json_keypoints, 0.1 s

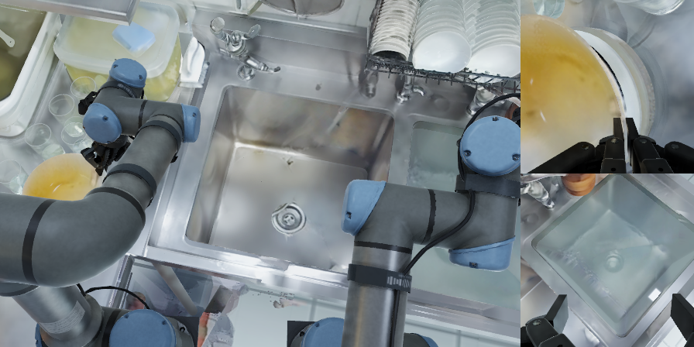R 282 -448 795, 27 -40 -87, -82 -57 0, 88. L 411 367 480, -34 38 -86, 57 -64 -51, 5. Camera -113 -48 1632, 42 2 -91, 4 -100 0
{"right": {"points": [249.2, -399.8, 899.8, 326.3, -417.3, 794.7, 237.9, -478.6, 795.1]}, "left": {"points": [451.5, 321.5, 583.1, 418.3, 359.1, 473.3, 403.9, 375.3, 486.1]}}

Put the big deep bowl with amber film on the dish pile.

{"right": {"points": [249.0, -400.1, 899.9, 326.1, -417.5, 794.8, 237.7, -478.8, 795.2]}, "left": {"points": [451.1, 320.8, 582.8, 426.6, 348.6, 465.2, 394.2, 384.9, 494.1]}}
